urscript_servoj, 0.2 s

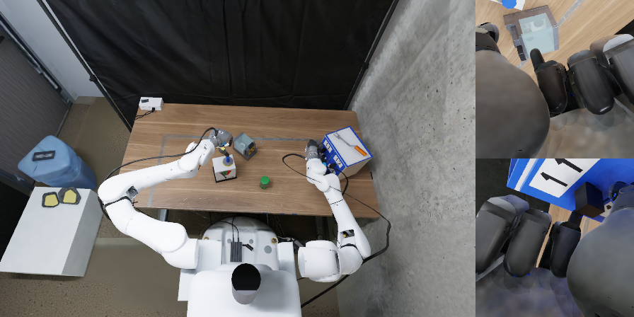R joints -52 -48 -8 -115 -110 37 40, 603 -412 151, 37 -86 -34, -92 -39 0, 39, tips -60 -140 229, -56 -189 228, -27 -140 130, -8 -146 122, 9 -152 116. L joints -25 67 90 -137 9 41 -28, 531 98 251, -1 0 -100, 100 -8 -1, 42, tips -63 146 219, -63 199 219, -28 152 127, -8 157 118, 9 162 111. Camera -86 39 1314, 47 1 -88, 3 -100 1
servoj([-0.9034, -0.8399, -0.1363, -2.0158, -1.9137, 0.6410, 0.7036]) # right
rq_move(150) # right
set_thumb([-0.060, -0.140, 0.229]) # right
set_index([-0.056, -0.189, 0.228]) # right
set_middle([-0.027, -0.140, 0.130]) # right
set_ring([-0.008, -0.146, 0.122]) # right
set_little([0.009, -0.152, 0.116]) # right
servoj([-0.4412, 1.1710, 1.5686, -2.3830, 0.1486, 0.7088, -0.4924]) # left
rq_move(142) # left
set_thumb([-0.063, 0.146, 0.219]) # left
set_index([-0.063, 0.199, 0.219]) # left
set_middle([-0.028, 0.152, 0.127]) # left
set_ring([-0.008, 0.157, 0.118]) # left
set_little([0.009, 0.162, 0.111]) # left

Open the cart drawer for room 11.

servoj([-0.9040, -0.8416, -0.1357, -2.0138, -1.9155, 0.6378, 0.6999]) # right
rq_move(154) # right
set_thumb([-0.060, -0.141, 0.228]) # right
rq_move(139) # left
